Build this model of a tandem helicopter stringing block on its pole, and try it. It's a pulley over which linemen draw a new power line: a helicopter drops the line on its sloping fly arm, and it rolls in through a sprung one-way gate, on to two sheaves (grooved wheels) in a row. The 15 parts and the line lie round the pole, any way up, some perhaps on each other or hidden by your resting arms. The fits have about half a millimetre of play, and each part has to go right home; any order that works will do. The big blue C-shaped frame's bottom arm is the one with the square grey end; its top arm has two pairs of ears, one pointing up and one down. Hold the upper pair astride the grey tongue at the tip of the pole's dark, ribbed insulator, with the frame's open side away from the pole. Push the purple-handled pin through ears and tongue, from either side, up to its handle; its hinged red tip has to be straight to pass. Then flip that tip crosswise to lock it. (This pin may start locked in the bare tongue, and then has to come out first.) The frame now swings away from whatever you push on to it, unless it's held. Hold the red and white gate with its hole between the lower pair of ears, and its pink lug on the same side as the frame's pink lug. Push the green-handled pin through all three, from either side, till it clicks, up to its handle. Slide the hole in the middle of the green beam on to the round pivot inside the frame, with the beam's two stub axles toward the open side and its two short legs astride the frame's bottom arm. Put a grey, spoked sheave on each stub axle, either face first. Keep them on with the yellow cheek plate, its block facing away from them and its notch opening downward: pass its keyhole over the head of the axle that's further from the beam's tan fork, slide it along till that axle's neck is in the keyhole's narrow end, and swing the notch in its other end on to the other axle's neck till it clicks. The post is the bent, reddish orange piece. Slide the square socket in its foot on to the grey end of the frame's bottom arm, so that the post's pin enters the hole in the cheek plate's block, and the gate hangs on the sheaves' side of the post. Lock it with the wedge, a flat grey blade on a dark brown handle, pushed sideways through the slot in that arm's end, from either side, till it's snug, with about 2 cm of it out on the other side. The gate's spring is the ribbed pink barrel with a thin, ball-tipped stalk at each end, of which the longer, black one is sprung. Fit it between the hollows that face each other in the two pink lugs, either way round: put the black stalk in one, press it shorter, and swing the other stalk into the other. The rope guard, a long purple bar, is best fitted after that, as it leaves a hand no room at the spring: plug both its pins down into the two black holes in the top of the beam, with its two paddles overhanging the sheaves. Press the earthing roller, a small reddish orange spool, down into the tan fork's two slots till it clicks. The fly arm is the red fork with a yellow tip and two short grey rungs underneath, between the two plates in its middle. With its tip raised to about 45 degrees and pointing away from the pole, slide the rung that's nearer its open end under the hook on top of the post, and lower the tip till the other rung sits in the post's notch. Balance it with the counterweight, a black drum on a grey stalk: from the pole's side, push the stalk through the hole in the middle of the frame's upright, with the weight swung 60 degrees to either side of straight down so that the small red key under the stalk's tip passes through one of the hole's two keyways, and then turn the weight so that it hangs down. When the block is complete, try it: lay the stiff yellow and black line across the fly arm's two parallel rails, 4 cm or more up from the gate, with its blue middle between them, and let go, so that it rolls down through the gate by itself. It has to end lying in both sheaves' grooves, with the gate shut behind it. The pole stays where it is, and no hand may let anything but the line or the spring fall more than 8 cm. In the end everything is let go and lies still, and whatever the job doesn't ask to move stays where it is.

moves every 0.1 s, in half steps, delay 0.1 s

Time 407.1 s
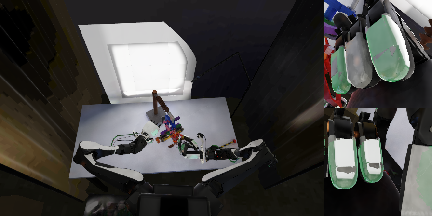C556 R532766375456549575586500550013 L487785393539590517544465583057

hold
R503504497505500502491
R506510493511500506491
R506512489511500511491
R505516485509500511491
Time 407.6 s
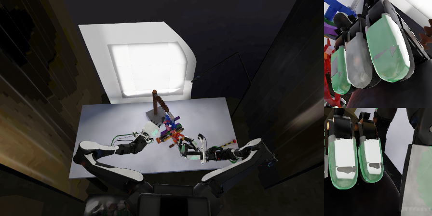C556 R533767374456544578586497550013 L487785393539590517544465583057

R505516485509498511491
R505516487509498511491
R505516487509500511491
R503516488511500511491
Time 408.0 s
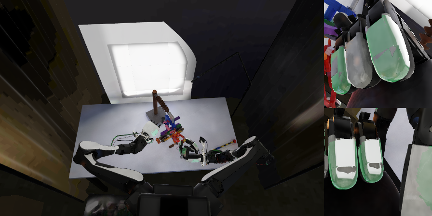C556 R534769372453534581586498551013 L487785393539590517544465583057

R503518486511500511491
R503516488509500511491
R502516490507500510491
R502514490508500510491
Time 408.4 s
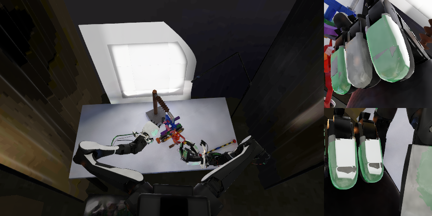C556 R535771370452524584586498550013 L487785393539590517544465583057

R502514490510500509491
R502512490511500511491
R501510493505500507491
R498506496
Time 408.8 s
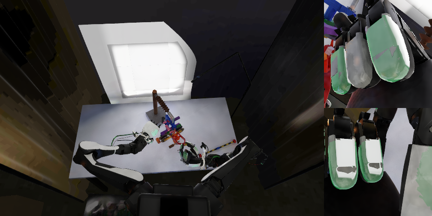C556 R536773368451516586586498550013 L487785393539590517544465583057

R500500500
hold
hold
R500498500499500503529 L497500525499490487488
R500500500499500503529 L495500550495480474488
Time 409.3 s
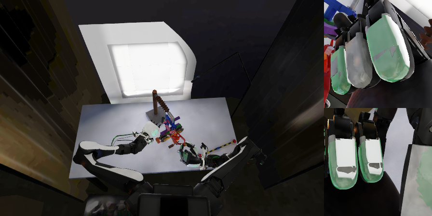C556 R536774368451515586587499550013 L487785393541590517543465583055

R500500500501500502522 L491504562494474470480
R500500500500500500513 L493508560495474472486
R500500500500500500509 L498510553496476469481
R500498500500500500506 L502512547496476469487
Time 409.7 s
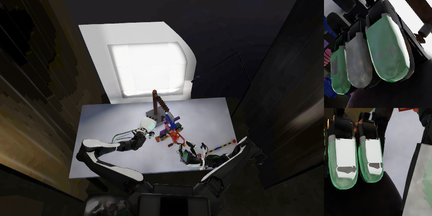C556 R536774368450515586586499550030 L486786404556580521520463590034

R514494477500500500505 L501518543496474471481
R526490454500500500505 L506522539496476469486
R531490435501496493505 L508526536496476469481
R530494427503492486500 L510528533496476469486
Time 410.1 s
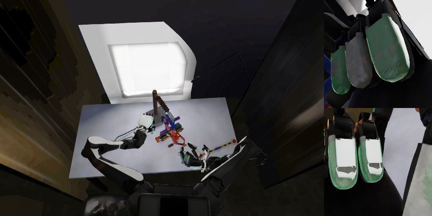C556 R538772363450512586587499550032 L487788412568567529496464593011

R521498452502494488500 L507520521499486481500
R514504470507492480500 L510522519499486481500
R507504475514488472500 L515526526497480473500
R503500475521484467500 L525536533495480467500
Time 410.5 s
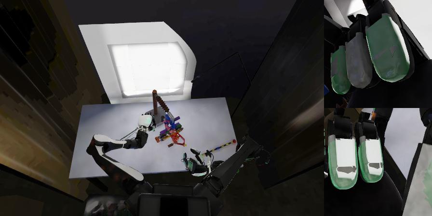C556 R541772354447513584583488555032 L488792417575555538477468592000

R502500480523482467500 L536538533494482466500
R505502481525482466500 L524526520497490482500
R507502482526484465500 L511512506
R512504482525484468500
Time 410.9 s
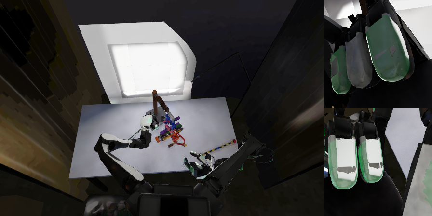C556 R541773348440514578571464561032 L493797422579543543463477590000

R515506483525484468500
R517510484525484466500
R517510484525484466500
R520512485525484468500
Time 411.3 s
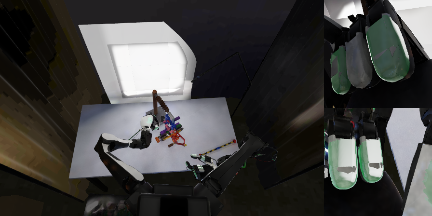C556 R543775344434515573554442561032 L493797422579543543463477590000

R523512488525484468500
R528516488525484466500
R530516489525482468500
R534516492525482468500
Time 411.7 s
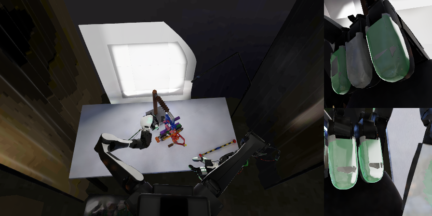C556 R547778340428518567532423555032 L493797422579543543463477590000

R536516493525484468500
R539516494525484468500
R542518496523482467500
R546520496522482465500
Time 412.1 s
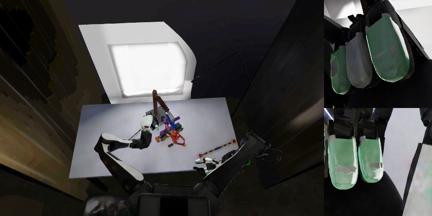C556 R553782338424522561510411545032 L493797422579543543463477590000

R548518501523482467500
R552516504524482468500
R552516506524480468500
R551514509520484470500
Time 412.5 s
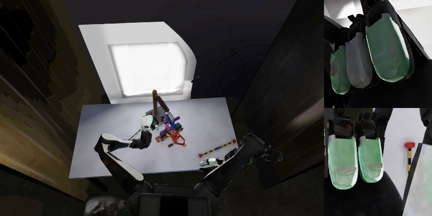C556 R562786337422530554485406530032 L493797422579543543463477590000

R545510509520484474500
R536508509515488479500
R531506506510492483500
R522502506510492487500
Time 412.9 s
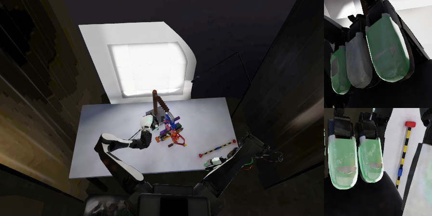C556 R570788338422537550468407518032 L493797422579543543463477590000

R520502507509494490500
R517502504507494491500
R517504504505496491500
R516504502505494491500
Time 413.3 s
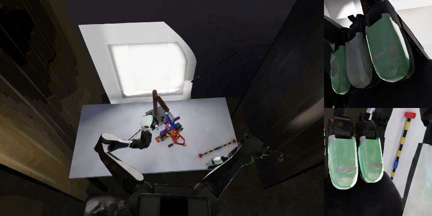C556 R574789339422539548462408511032 L493797422579543543463477590000

R517504504505494491500
R512502503504496494500
R505500502
hold
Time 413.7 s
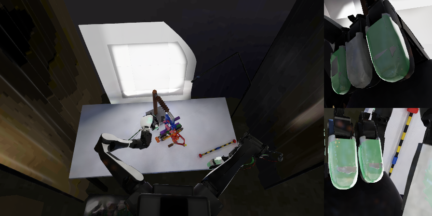C556 R576790339422541547458410508032 L493797422579543543463477590000

hold
hold
R527504508507492486500
R550506516516482476500
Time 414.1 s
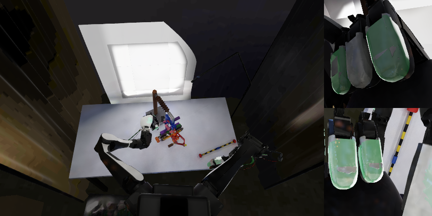C556 R577790339422542546456410507032 L493797422579543543463477590000

R562506524520478470500
R565504525520478470500
R566502529518478471496
R567500530518478471500
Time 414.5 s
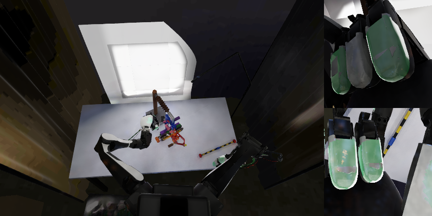C556 R587791342424551540441420489032 L493797422579543543463477590000

R566500533518476471500
R564498534518474471500
R563498536517474473500
R563498536517474473500
